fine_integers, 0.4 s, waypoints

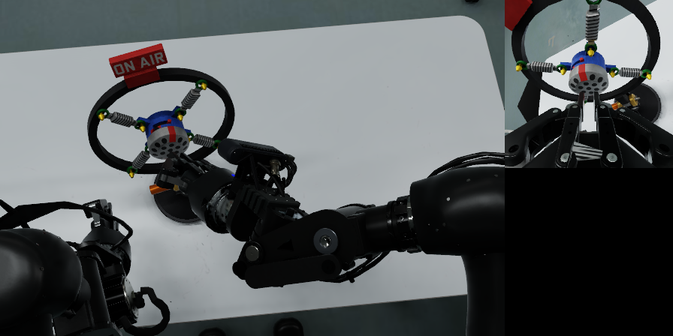R 419 91 250, 64 44 -63, -5 -79 -60, 15. L 379 230 115, 62 11 -78, 76 15 63, 31. Camera 159 14 1044, 28 -4 -96, -13 -99 0
41854,9105,24987,-23805,3557,-8446,1534,37904,22997,11526,16681,20137,7079,3130

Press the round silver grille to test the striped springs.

42202,9863,24227,-23806,3593,-8271,1516,37904,22993,11526,16679,20137,7074,3196
